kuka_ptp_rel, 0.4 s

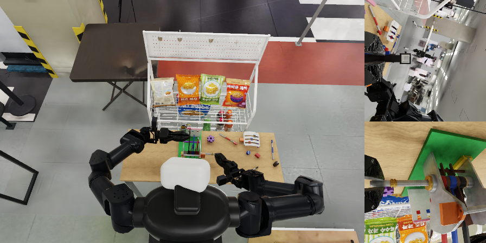R joints 135 -101 -77 -126 10 23 -26, 388 -202 76, 77 47 -43, 50 -3 87, 11. L joints -52 40 -80 -75 74 -6 -59, 451 -23 206, -5 -100 1, -95 5 32, 12. Camera -112 20 1347, 50 -1 -86, 0 -100 1

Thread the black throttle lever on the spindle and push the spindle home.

R: PTP_REL {A1 2.76, A2 -3.11, A3 1.72, A4 3.22, A5 4.17, A6 2.59, A7 -9.26}
R: GRIP(0.0)
L: GRIP(0.0)
